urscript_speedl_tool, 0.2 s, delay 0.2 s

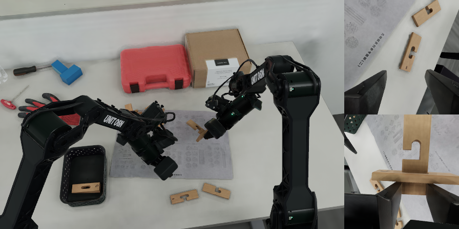R 122 825 483, -58 79 -19, 49 52 69, 28. L -23 837 362, 46 86 -21, 53 -45 -72, 43. Camera 949, 0 83 56, 100 0 0

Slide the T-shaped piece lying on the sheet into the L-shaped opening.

speedl(in_tool([0.006, 0.001, 0.003, 0.02, 0.00, -0.02]), a=5) # right
rq_move(255) # right
speedl(in_tool([-0.023, 0.041, 0.092, 0.43, -0.25, 0.46]), a=5) # left
rq_move(118) # left
